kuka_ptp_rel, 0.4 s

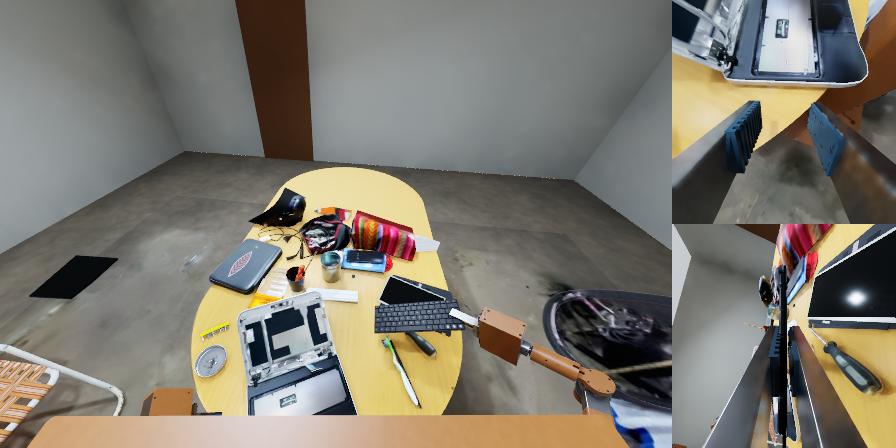R joints 88 -76 -59 -89 84 76 -5, 418 -368 179, 69 66 -29, -3 -38 -93, 5. L joints -46 -58 104 -140 -40 58 46, 181 292 70, 22 -60 -77, -94 -34 0, 38. Torso joints 261. Base. Camera 55 -1 820, 78 -1 -63, 0 -100 1

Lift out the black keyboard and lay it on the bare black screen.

R: PTP_REL {A1 7.74, A2 -9.06, A3 7.07, A4 9.38, A5 -11.48, A6 -13.80, A7 -1.16}
R: GRIP(0.0)
L: GRIP(38.0)
